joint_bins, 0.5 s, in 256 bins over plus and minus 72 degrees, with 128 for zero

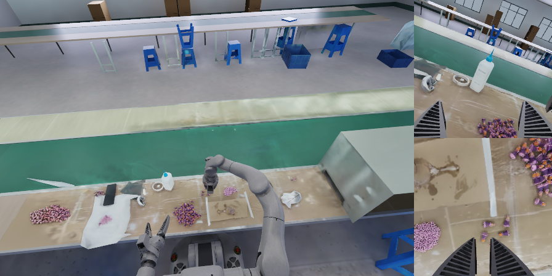R joints 31 -20 -122 -69 -5 34 55, 588 -70 100, 13 2 -99, 11 99 4, 22. L joints 141 -18 -9 -168 -18 31 -12, 357 248 209, 93 -3 -35, 10 -93 34, 119. Camera -69 -30 1291, 70 -4 -72, -9 -100 -3

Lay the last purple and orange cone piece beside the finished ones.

128 127 128 127 128 128 128 47 128 128 128 128 128 128 128 255
